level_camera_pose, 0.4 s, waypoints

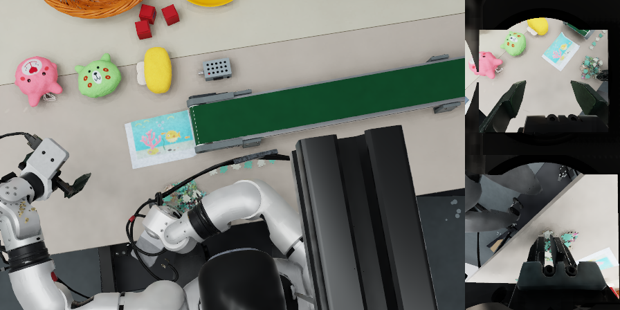R -123 1219 57, 6 99 12, -83 -2 56, 9. L -306 1085 157, 41 77 49, 77 -1 -64, 76. Camera 1240, 0 99 16, 100 0 0
R469805264506599512417498556009 L424771289541577549577499436076

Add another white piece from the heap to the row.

R468802264506599512417498556029 L424771289541577549577499437076
